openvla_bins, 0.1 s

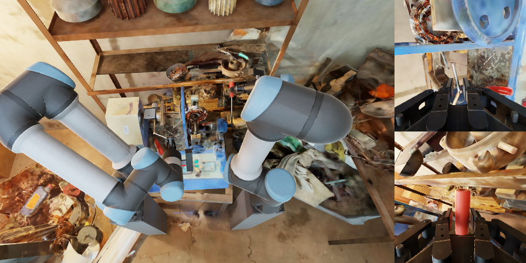R 171 -202 1107, -69 -1 72, 72 -8 69, 30. L -111 36 945, -11 -54 83, 4 83 55, 18. Camera 1027, -1 -48 -88

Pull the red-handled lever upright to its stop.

127 128 126 129 128 127 90 129 130 125 130 134 123 54
